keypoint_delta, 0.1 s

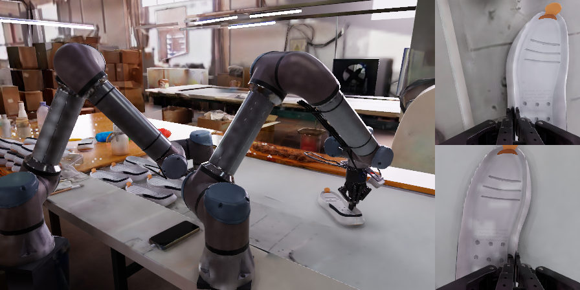R 533 566 1132, 0 100 0, 99 0 15, 4. L -32 564 1073, 8 99 7, 78 -11 61, 6. Camera 572, 0 27 96, 100 0 0

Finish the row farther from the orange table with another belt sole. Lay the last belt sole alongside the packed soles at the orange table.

R500488500504500501495500499 L500489500495501496504499504
